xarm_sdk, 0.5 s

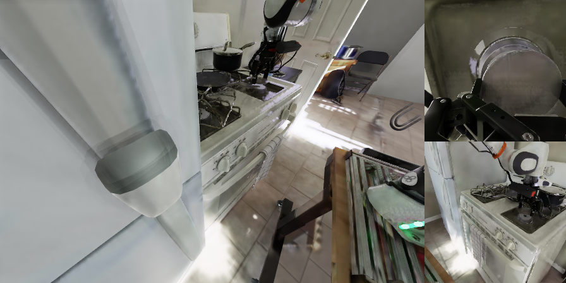R 572 -275 28, 2 0 -100, 28 96 0, 87. Camera 373 435 276, 40 -60 -70, -82 -57 2
arm.set_servo_cartesian([572.3, -275.2, 27.9, 179.9, 1.1, 164.0])
arm.set_gripper_position(838)

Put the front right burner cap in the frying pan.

arm.set_servo_cartesian([635.5, -218.1, 84.4, 180.0, -0.1, 171.1])
arm.set_gripper_position(451)
